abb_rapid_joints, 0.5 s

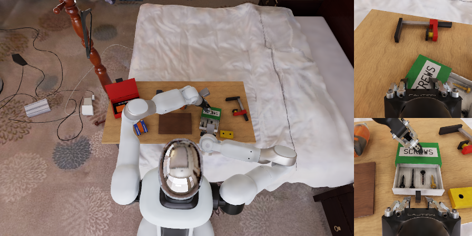R joints 3 38 -57 127 115 0 82, 465 -171 157, 63 -10 -77, -16 -99 0, 33. L joints -35 -85 85 -60 -89 33 19, 619 -192 182, 21 -54 -82, -94 -35 -1, 50. Camera -168 6 1376, 51 2 -86, 5 -100 1
T_ROB_R: MoveAbsJ [3.4,37.9,-57.4,126.9,115.5,-0.5,82.5], vmax, fine, tool0;
T_ROB_R: g_MoveTo 32.7;
T_ROB_L: MoveAbsJ [-35.3,-85.4,85.1,-60.4,-89.0,33.3,19.1], vmax, fine, tool0;
T_ROB_L: g_MoveTo 49.8;

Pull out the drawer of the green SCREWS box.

T_ROB_R: MoveAbsJ [3.3,38.0,-57.2,126.9,115.1,-0.1,82.9], vmax, fine, tool0;
T_ROB_R: g_MoveTo 34.5;
T_ROB_L: MoveAbsJ [-36.5,-84.6,84.9,-61.8,-89.5,34.5,19.2], vmax, fine, tool0;
T_ROB_L: g_MoveTo 50.3;
